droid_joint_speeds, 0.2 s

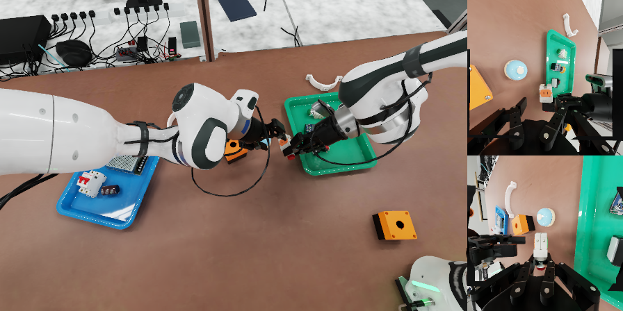R joints -21 22 47 -139 69 155 -43, 420 -207 92, -3 65 -76, 3 -76 -65, 28. L joints -23 54 -39 -92 -10 169 -30, 452 -160 119, -1 -69 -73, 0 -73 69, 68. Camera 144 10 723, 42 -5 -91, -14 -99 -1

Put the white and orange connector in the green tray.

[0.11, -0.23, -0.38, -0.05, -0.87, -0.05, 0.66, 1.00, -0.80, -0.51, 0.92, 0.22, 0.37, -1.07, -0.89, 0.00]
